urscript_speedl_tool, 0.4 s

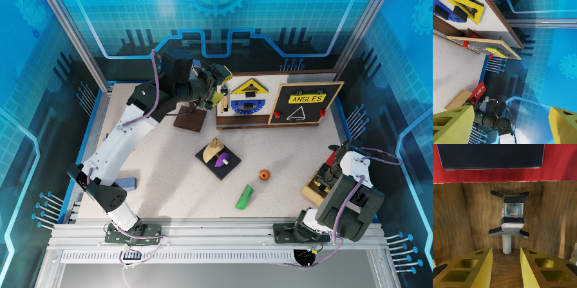R 404 896 323, -1 100 -2, 74 0 -67, 24. L 18 534 500, 76 42 50, 35 -91 22, 64. Camera 961, -1 87 50, 100 1 0

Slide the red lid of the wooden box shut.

speedl(in_tool([-0.003, -0.001, -0.072, -0.01, -0.02, 0.00]), a=5) # right
rq_move(191) # right
speedl(in_tool([0.000, 0.000, 0.000, 0.00, 0.00, 0.00]), a=5) # left
rq_move(80) # left
